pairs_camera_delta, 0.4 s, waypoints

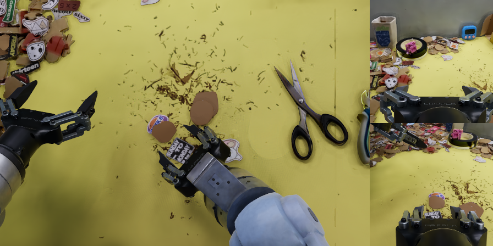R -17 28 899, -40 -34 85, 67 -74 3, 53. L -181 -57 889, 33 -62 71, 94 17 -29, 103. Camera 871, -24 -25 -94

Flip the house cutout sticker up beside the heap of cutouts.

R: position x=-12 y=-11 z=+19 rotation rx=+0.1 ry=-0.1 rz=+0.0 grip=+1
